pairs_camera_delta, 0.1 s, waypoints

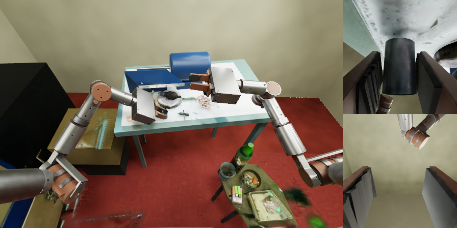R 78 -113 571, -100 -9 -4, -4 76 -64, 40. L -38 -2 731, 76 31 56, -15 -77 62, 27. Base. Head 0 49. Camera 589, 0 -65 -76

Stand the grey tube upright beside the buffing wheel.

R: position x=+0 y=+0 z=+0 rotation rx=-0.1 ry=+0.0 rz=-0.4 grip=-1 | L: position x=+1 y=+1 z=+0 rotation rx=-1.2 ry=+0.2 rz=-1.3 grip=-27 | base forward=+0 left=+0 turn_left=+0.0 | head pan=+0.0 tilt=-0.1
